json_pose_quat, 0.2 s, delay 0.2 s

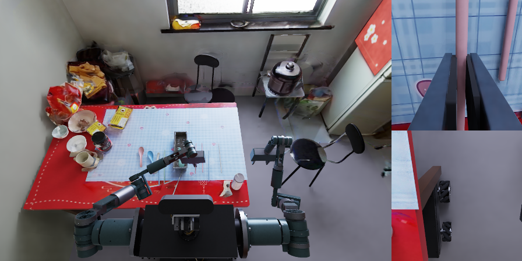R 427 -416 124, 1 2 -100, -1 -100 -2, 80. L 446 -9 53, -3 -12 -99, -2 -99 12, 5. Camera -90 -40 1320, 54 2 -84, 0 -100 -2
{"right": {"position": [0.427, -0.416, 0.124], "rotation": [0.008, -1.000, 0.005, -0.004], "gripper": 0.080}, "left": {"position": [0.446, -0.009, 0.053], "rotation": [0.059, 0.998, -0.009, -0.014], "gripper": 0.005}}

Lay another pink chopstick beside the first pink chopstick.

{"right": {"rotation": [0.008, -1.000, 0.006, -0.004]}, "left": {"position": [0.467, -0.037, 0.034], "rotation": [0.050, 0.999, -0.004, -0.005], "gripper": 0.002}}
